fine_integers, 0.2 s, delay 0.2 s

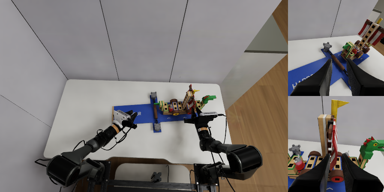R 328 -249 191, 97 10 -22, 10 -99 2, 21. L 286 113 216, 74 -61 -29, -52 -78 33, 26. Camera -82 42 1089, 48 1 -88, 2 -100 0
32850,-24917,19054,-24136,-1382,-19259,2138,28593,11291,21614,21005,-3632,13721,2620

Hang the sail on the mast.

29946,-26164,27733,-21976,-186,-20410,2152,28591,11286,21621,21002,-3633,13723,2678
